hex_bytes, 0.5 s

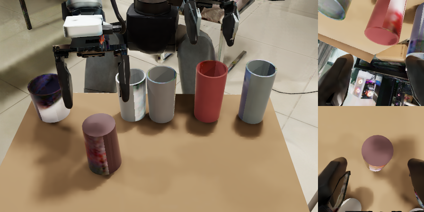R -99 332 402, 8 76 -65, -99 0 -12, 71. L 89 295 523, 2 69 -72, 92 27 29, 64. Camera 374, 0 66 76, 100 1 0

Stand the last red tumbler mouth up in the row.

8008008008008008000AA7E37E07A89168DD3FD249
